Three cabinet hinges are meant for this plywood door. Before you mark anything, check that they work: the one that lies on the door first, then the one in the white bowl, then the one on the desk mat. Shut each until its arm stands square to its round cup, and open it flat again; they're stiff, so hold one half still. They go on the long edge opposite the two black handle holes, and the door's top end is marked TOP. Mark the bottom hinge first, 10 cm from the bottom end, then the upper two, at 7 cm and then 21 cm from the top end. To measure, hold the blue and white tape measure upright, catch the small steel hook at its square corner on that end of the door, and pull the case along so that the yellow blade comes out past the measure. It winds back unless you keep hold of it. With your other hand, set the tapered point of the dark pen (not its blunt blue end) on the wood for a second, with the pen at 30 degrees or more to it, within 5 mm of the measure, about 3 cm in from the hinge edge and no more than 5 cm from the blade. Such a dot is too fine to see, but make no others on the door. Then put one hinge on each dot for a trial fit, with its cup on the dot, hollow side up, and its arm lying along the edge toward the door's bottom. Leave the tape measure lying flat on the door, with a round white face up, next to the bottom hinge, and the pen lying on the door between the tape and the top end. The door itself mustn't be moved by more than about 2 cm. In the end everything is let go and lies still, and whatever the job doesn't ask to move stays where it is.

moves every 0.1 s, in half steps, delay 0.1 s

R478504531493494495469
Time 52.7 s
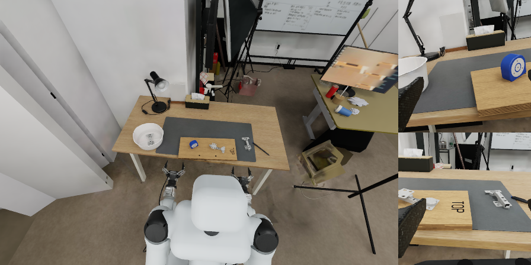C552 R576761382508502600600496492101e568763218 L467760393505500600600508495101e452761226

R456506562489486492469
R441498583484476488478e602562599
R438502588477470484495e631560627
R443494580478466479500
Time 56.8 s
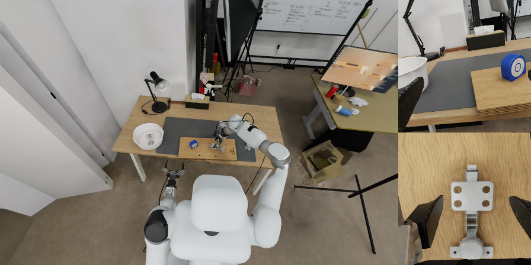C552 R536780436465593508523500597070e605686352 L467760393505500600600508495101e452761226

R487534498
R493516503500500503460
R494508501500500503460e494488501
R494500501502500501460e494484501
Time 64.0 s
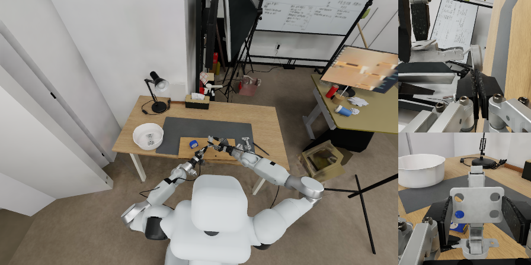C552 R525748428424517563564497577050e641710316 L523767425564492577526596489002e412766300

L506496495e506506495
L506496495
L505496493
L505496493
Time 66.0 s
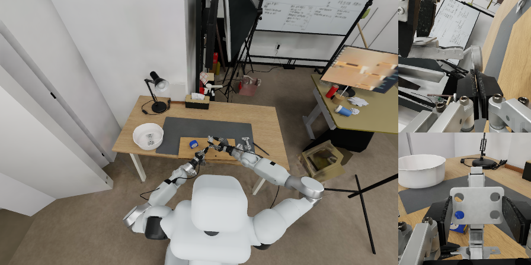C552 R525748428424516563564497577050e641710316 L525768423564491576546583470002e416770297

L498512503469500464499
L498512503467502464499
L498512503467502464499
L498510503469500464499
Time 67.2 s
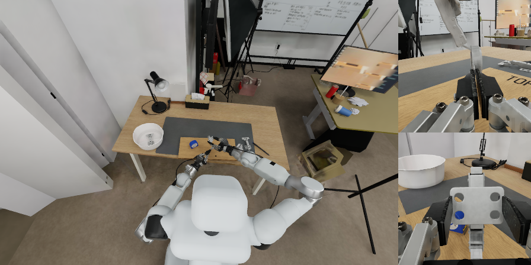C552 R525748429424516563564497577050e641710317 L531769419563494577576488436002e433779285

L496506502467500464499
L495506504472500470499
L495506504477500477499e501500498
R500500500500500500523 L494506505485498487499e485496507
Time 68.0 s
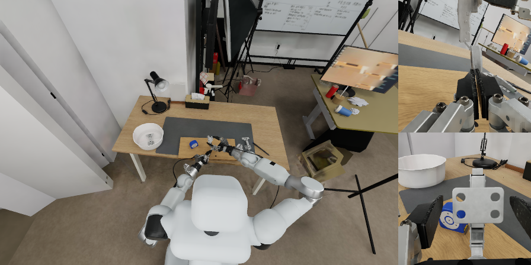C552 R524748429425517564564497577072e641710316 L531769418562495578568454443002e436780282

L497504505
L495504504
L496504502
L496504502
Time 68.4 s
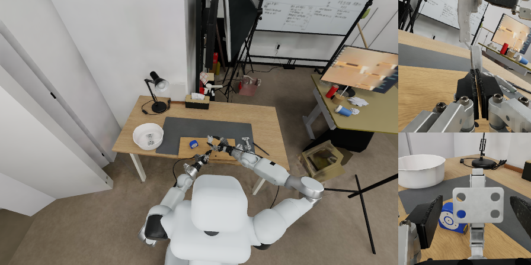C552 R525748428425517564564497577072e641709317 L531769418563496578568454443002e435779283

L498502503
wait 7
R500500500496500495500 L493504507510500510499
R499500502493500490500 L485508514521498522499
R498490503490500486500 L480512518527498531499
R496488502487502484500 L480510518529498535499
R494486501487502484500 L478506521531498536499
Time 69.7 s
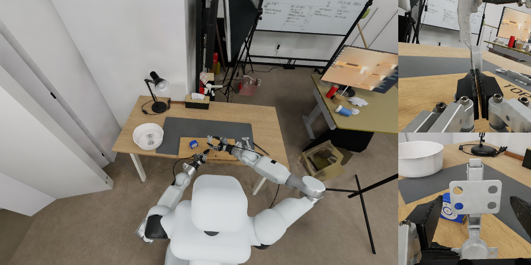C552 R525750429428531563565497576072e641706317 L526771422562494578576481438002e431778287

R493484500489500485500 L478502521531498536499
R493486503489500485500 L475500522531498536499
R495486504487500484500 L475496522531498536499
R493486503488500482500 L475494522531496536499
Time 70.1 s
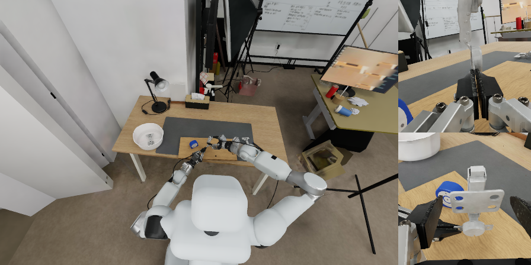C552 R524750428433546558565497576072e640701321 L521771427562493578578517440002e424775292

R495484507490502483500 L478490521531496536499
R495486507489500485500 L480486518531498536499
R497488508487500484500 L478482517532498535499
R497488508487502484500 L478480517532498535499
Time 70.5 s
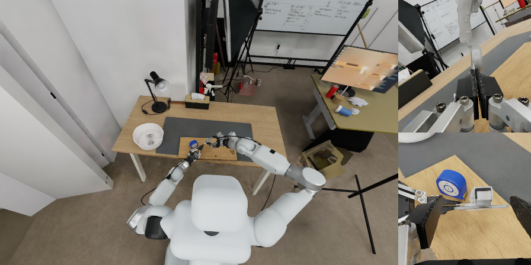C552 R524750428441561553565497576072e636695326 L515769431562491578570550450002e418771297

R494486508489502485500 L481480516531498536499
R495488507490502483500e468436531 L482474515531498536499
R497488508488502482500e464424531 L484472513532498535499
R501492508487500481500 L487466508532498535499
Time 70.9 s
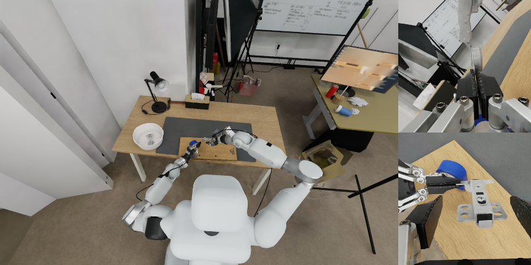C552 R523749428450573547565496576072e630684332 L510765435563491577554577466002e413767301

R500492510488502482500 L491462506532498535499
R503494510488502482500e435382520 L495458504533498536499
R505494511488500479500e421380515 L496458502532498535499
R510492514489502480500 L498460499528500530499
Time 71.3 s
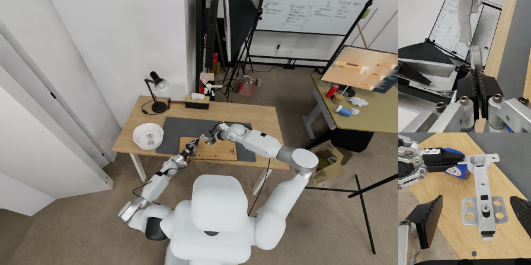C552 R522749428459583538565497576072e619666337 L507759438563491577530594487002e408762304

R506492512492502484500 L502462497525500527499
R506494509496502492500 L505476496514500515499
R505496506e482478497 L507486493505502503499e504504498
R503498502e495490497 L507496493
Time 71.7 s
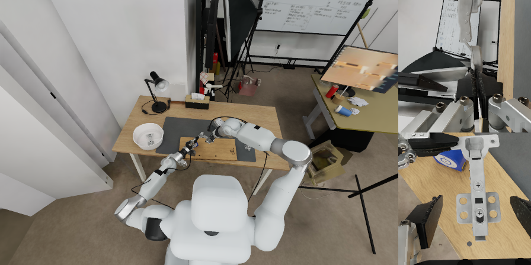C552 R523748430466587535565495575072e609655338 L507755438564490576518598497002e406760306

L506496495
R497496500 L506496495
R497496500 L506496495
R497496500 L505498496
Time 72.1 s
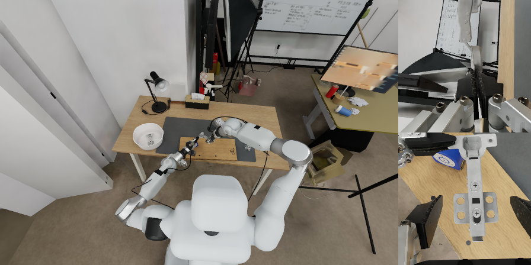C552 R524748429466587535565495575072e609654338 L507755438564490576519598497002e406760305

hold
hold
hold
hold
R499502502498498496460
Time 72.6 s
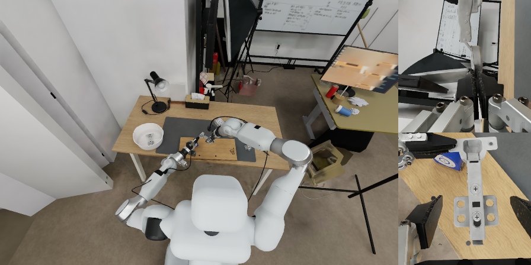C552 R523748430466587535565495576072e607653338 L507754437564490576519598497002e406760305

R499504502494498491460
R503506502495498487468e434450503
R509506504495498487487e431452500
R511508505497500490500
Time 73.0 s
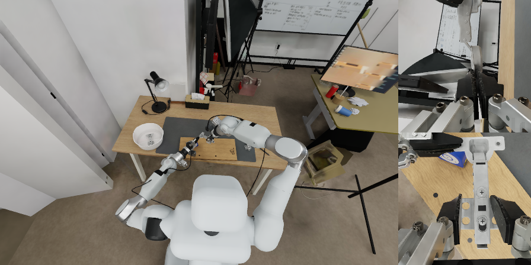C552 R522749429471591530563494578030e599648339 L507754437564490576519598497002e406761305

R513510506499500494500
R509510501498500496471e468478497
R506508499498500499471e460472494
R506502502501500498483
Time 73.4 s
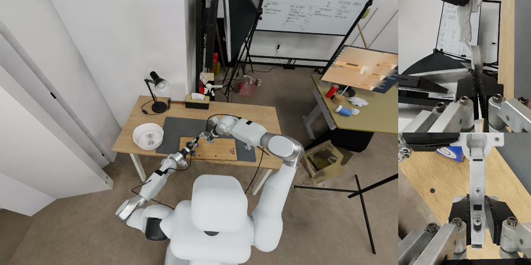C552 R523750430473592530563493578016e593644339 L507754437564490576519598497002e406761305

R504502501501500498485
R504504501498500499485
R504504501498500499485
R503502500
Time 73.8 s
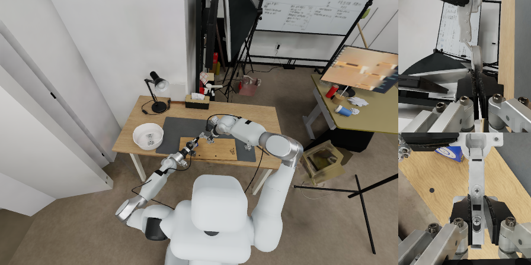C552 R523750430473592529562494578016e591642338 L507754437564490576519598497002e406761305

R503502500
R503502500
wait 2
L500502500496500495499
L500504500491500489499
L499504502493500490519
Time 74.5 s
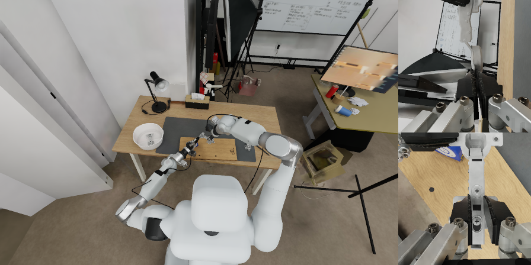C552 R524751429473592529563493578016e590642338 L508755437564490576522597494002e407761305

Re476482493 L496504502495500494519
Re476482493 L496504502498500496515
R499494502 L496508502
L489512495
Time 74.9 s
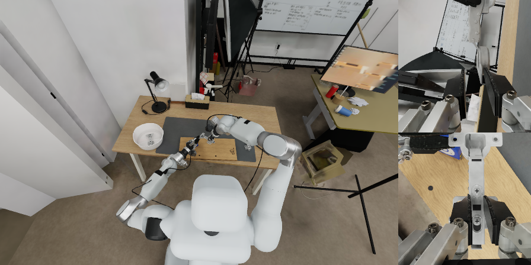C552 R524751430474592529562493578016e588640338 L508754437564488576526596493020e407761304

R496500499 L482514485
R498500503502502501490 L464508465497498500500
R501502506e481488496 L454502448497498498500
R512514521504516501490e484496501 L443494452489488492514
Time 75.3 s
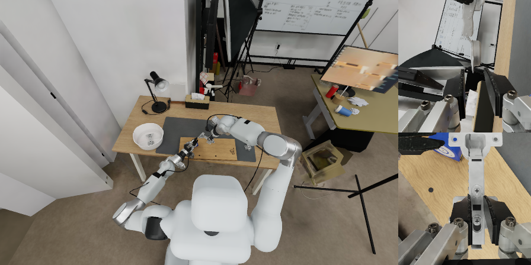C552 R523751430473592530563493577016e587641338 L501755431563489577526596492020e402759298

R522524538508528503490 L437488461480480486514
R532540552509538504490 L437476465474476482510
R535548561509546504490 L434476473469472478500
R535550564510548502490 L436476479469470478500
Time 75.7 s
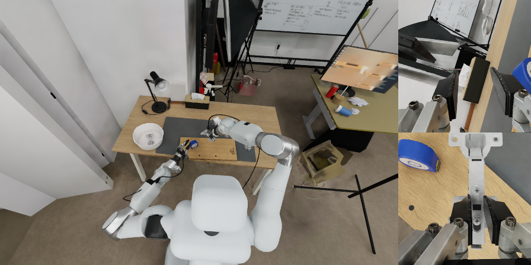C552 R529757441481588543582491556016e587645342 L486753426546498589541589480034e397755286

R533548567512548504490e508558540 L436482487471470479500
R535548569511548505490e519574543 L436486494472470478500e521522471
R529548567511548508490 L435492498470470476500e530532482
R524544566513546506490 L436496504472470478500
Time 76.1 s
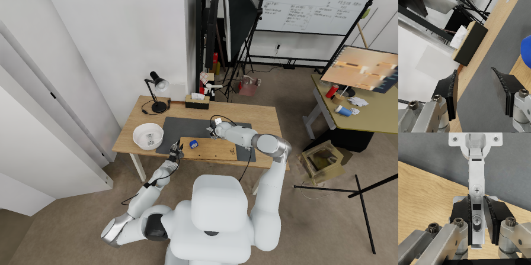C552 R537767455496584555597490522016e587657349 L471753425525515596560575472034e399757281

R525542562511542505490e501588540 L438496508473472479500
R520530548509532504490e517586532 L458494507482480485500
R511524532505522506490 L473490508490486490500
R505516528505518503490 L481498506490490490500
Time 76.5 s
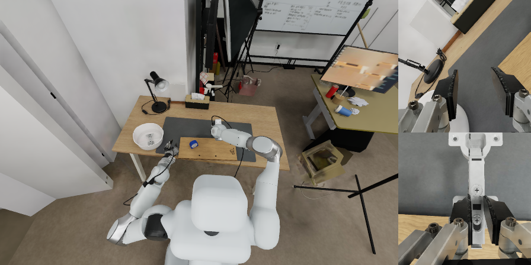C552 R542774465507580559600493498016e587671356 L461753426512527595572564473034e409765282

R509514529506518502490e501554516 L477502505487486491500e761644508
R511516530506520502490e507566515 L465508507483482490500e798640532
R512524528505522506490 L458514507477476484500e781600556
R511526532507522505490 L448514507476474478500e736550578
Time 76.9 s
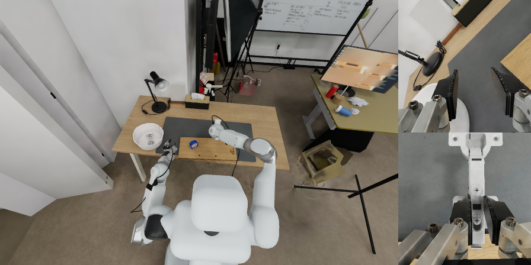C552 R545777471515578561598494483016e585682359 L456754427505535594576559473034e437778286

R513528534506524502490 L453508511479476478500e676512587
R509534529506520502490e483576510 L451504517483484483500
R504520515503508502490e505564503 L472502512491494489500
R498516499498504506490 L485500507
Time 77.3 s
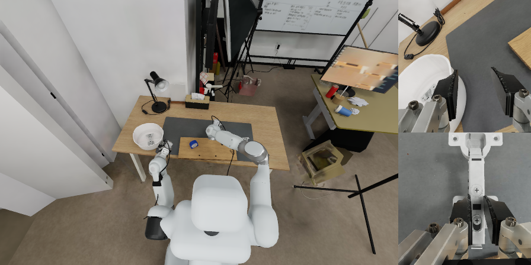C552 R547783475521576561596496471016e582691360 L448755429499546589585547477034e465782299

R498498503 L502506501
R496496502 L502504501
R496498499 L502504501
R496498499 L502504501
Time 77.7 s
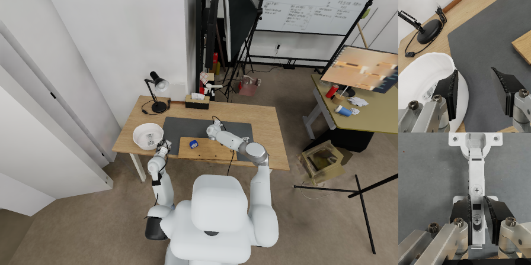C552 R547783476521577561596497471016e583694360 L448755429499546589585547477034e465782300

L502504501
hold
hold
hold
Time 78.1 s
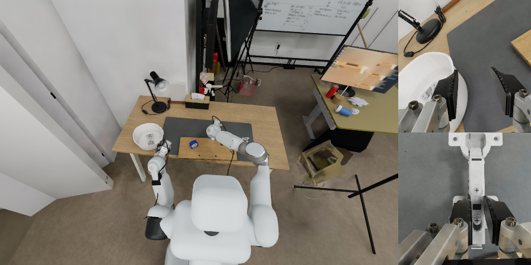C552 R547782476521576561596497471016e582694361 L448755429499546589585546476034e465782300

hold
R500506503501502498490
R503510507
R503524507
R505534503501502498490e497542500
R503534500e500544500
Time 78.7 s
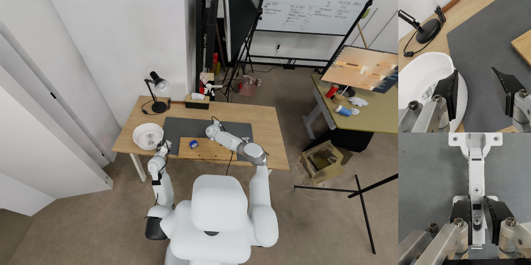C552 R547785477523575562595495470016e581697361 L448756429499546589585546476034e465782300

R498530496
R503512502499502502519
R503510500499502502519
R500508497499500502516
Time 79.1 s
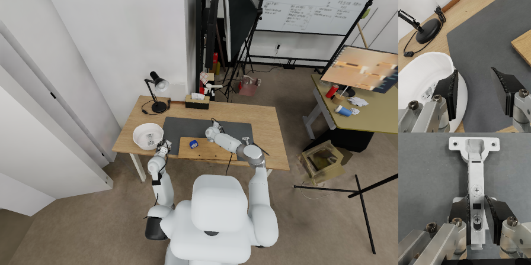C552 R547789477523575561595496469030e581701361 L448756429499546589585546476034e465782300

R498506496499500502505
R500504497
R498504499
R501504498
hold
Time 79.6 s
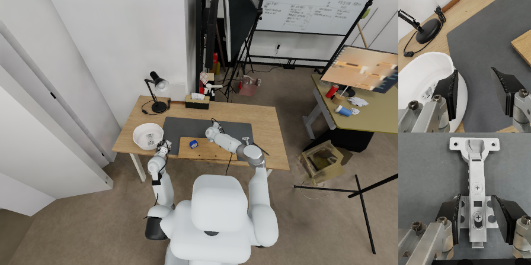C552 R547789477523576561595497468034e581701361 L448756429499546589585546476034e465782300

hold
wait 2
R496484495 L488520506508504499500
R495466489 L476540513518510495500
R494452488 L455560515521502488500e481510426
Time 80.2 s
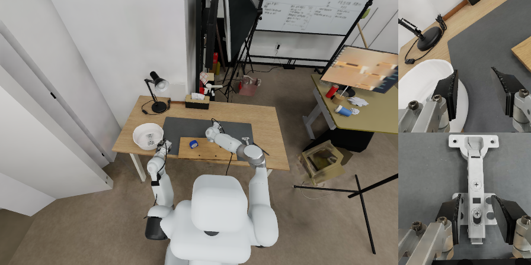C552 R547787476523576561595497468034e582700361 L447757431505539592585547476034e465783296

R494450488 L450552519525496478500e482506431
R495468494e517500497 L454536517522488472500
R498482499e512512496 L457518519520480465500
R499500494 L469498520518478461500e490500476
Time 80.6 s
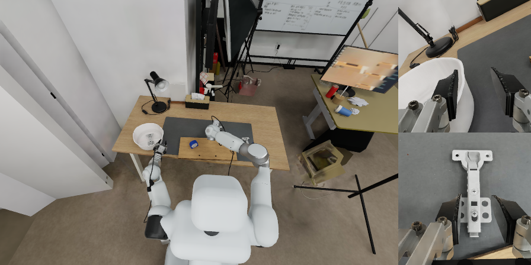C552 R546780474523576561595497469034e585697360 L439761437503518598595531491034e464784286

L475496519513478460500e486500485
L476490520510478461500
L475488522506478460500
L473482525502478460500e495500528
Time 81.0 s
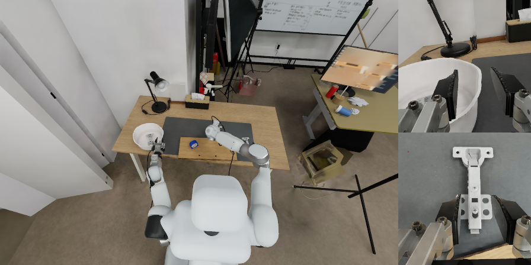C552 R546780474523576561595497469034e586698360 L433758441490511599600500510034e463784286

L470480525497480459500e490498539
Re503514500 L473486520494486471500
Re503516500 L477490515491490479500
R497504498 L475496512488494482500e480496539
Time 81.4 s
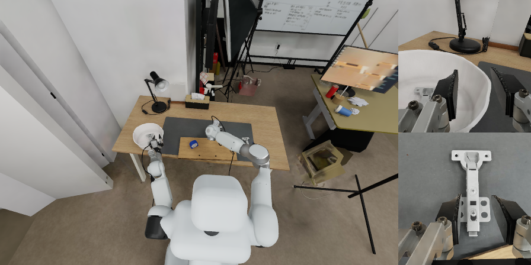C552 R546780474523576561595497468034e586699360 L428757445483521596595478522034e459783292

L474496509488496486500e370490511
L475502507483496493500
L484514506477500498500e311456504
L487516505478502499500e348446515
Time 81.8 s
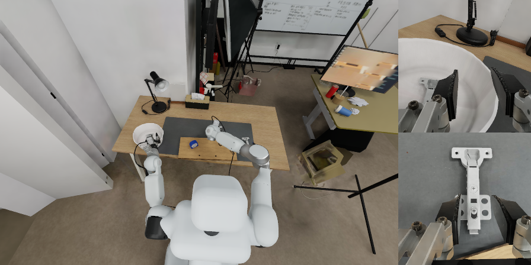C552 R546780474523576561595497469034e586700360 L423757446483534593592471527034e437778297

L482512505478502499500
L482514505477502501500
Re503516500 L479510505477502501500
Re503516500 L478516504472504502500e388408534
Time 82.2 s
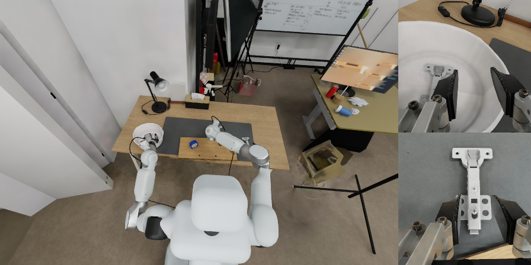C552 R546779474523575562595496469034e586700360 L420761447486549586591473530034e413765302

R501504498 L474518506470504504500e392394539
L469520505468504507500
R503498502 L472526502465506507500
L472520505468504507500e433378546
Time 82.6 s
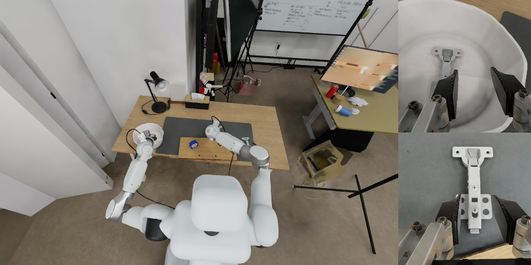C552 R546780474523576561595497469034e587702359 L417766447489568572593482531034e395745310

L470518504471502509500e448382542
L476516503477504508500
L479514502481502506500
L483512500484502506500
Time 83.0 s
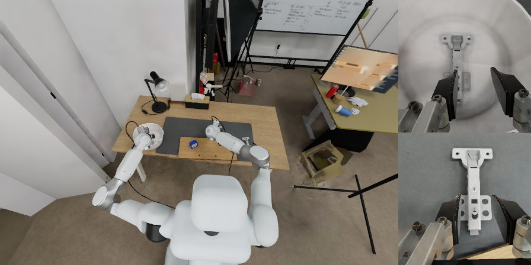C552 R546780474523576561595497469034e587702359 L414770448488580559595491531034e387725318

Re501514498 L481512499484502506500e486416527
Re501514498 L483512500482502505500e489412529
R498504499 L477510501483502507500
L479506502485502507500
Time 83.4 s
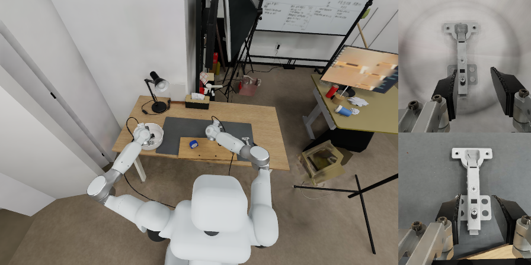C552 R546780474523576561595497468034e587703359 L412773447488586549596497529034e385710324

L480506501487502505500
L484506501488502504500
L484506501489502505500
L486504500494500505500
